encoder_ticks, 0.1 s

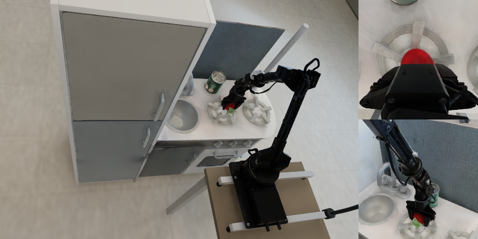R joints -8 34 21 -2 33 -9, 315 -44 59, -3 0 -100, 5 -100 0, 44. Camera -205 501 898, 45 -32 -83, -15 -95 28
1961,2435,2292,2031,2419,1942,44

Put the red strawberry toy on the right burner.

1862,2420,2273,2040,2454,1846,35
